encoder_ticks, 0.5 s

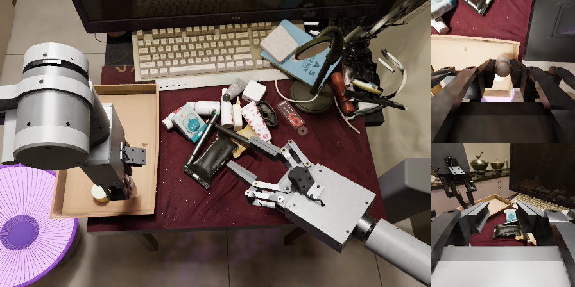R joints 100 -82 -116 -95 22 22 -4, 410 -20 193, 64 70 -30, 74 -68 0, 46. L joints 32 74 -19 -90 -60 90 3, 399 195 117, -1 1 -100, -100 -4 1, 24. Camera 193 61 756, 40 -5 -92, -5 -100 4
3186,1115,723,971,2294,2294,2001,46,2414,2890,1833,1021,1364,3071,2080,24

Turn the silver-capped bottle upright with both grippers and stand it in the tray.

3235,1091,748,1028,2270,2354,2043,47,2417,2887,1833,1018,1366,3070,2079,18
